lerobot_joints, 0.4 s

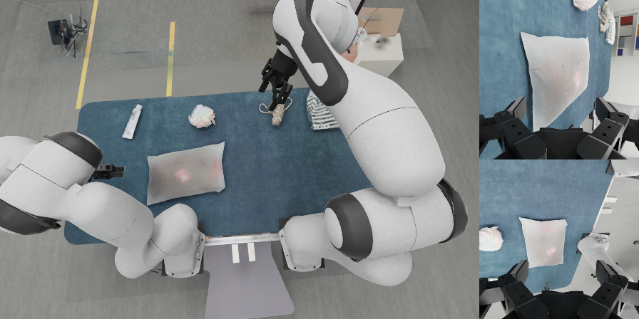R joints 6 -12 1 -111 25 81 44, 397 -89 432, -36 38 -86, -93 -19 31, 85. L joints 37 20 24 -128 -35 89 34, 270 480 127, 10 -85 -52, 1 -52 86, 85. Camera -3 10 1075, 31 -1 -95, -5 -100 0
{"right_j1.pos": 6.0, "right_j2.pos": -11.6, "right_j3.pos": 0.7, "right_j4.pos": -111.4, "right_j5.pos": 25.1, "right_j6.pos": 80.7, "right_j7.pos": 44.2, "right_grip.pos": 100, "left_j1.pos": 37.1, "left_j2.pos": 20.4, "left_j3.pos": 24.1, "left_j4.pos": -127.7, "left_j5.pos": -35.2, "left_j6.pos": 89.2, "left_j7.pos": 34.2, "left_grip.pos": 100}

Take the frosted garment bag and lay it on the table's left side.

{"right_j1.pos": 6.0, "right_j2.pos": -11.6, "right_j3.pos": 0.6, "right_j4.pos": -111.4, "right_j5.pos": 25.1, "right_j6.pos": 80.7, "right_j7.pos": 44.2, "right_grip.pos": 100, "left_j1.pos": 36.9, "left_j2.pos": 20.0, "left_j3.pos": 24.7, "left_j4.pos": -128.1, "left_j5.pos": -31.8, "left_j6.pos": 88.2, "left_j7.pos": 33.4, "left_grip.pos": 100}
